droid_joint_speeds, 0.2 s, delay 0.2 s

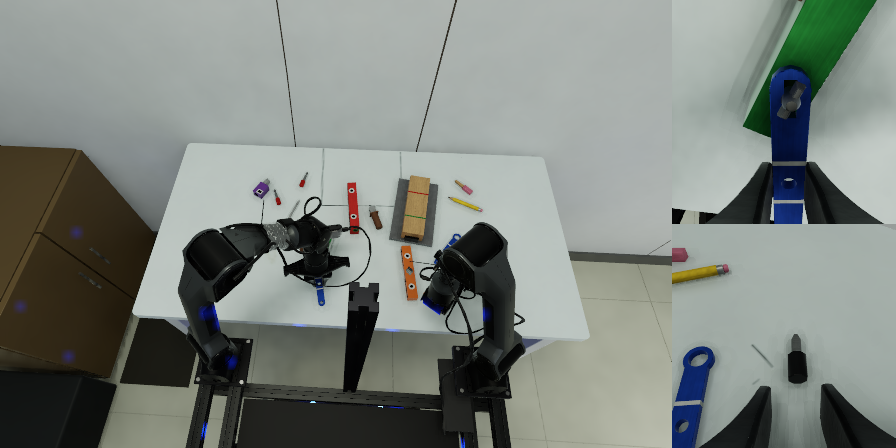R joints 42 116 -18 80 -63 6, 272 -323 35, 65 -57 -50, -66 -75 -1, 28. L joints -43 104 -58 -7 52 -51, 196 90 52, -16 -3 -99, 19 -98 0, 18. Camera -179 21 1016, 49 3 -87, 4 -100 -1

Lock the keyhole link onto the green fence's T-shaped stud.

[0.00, 0.00, 0.00, 0.00, 0.00, 0.00, 0.72, -0.01, 0.02, -0.03, -0.04, -0.03, -0.36, 1.00]
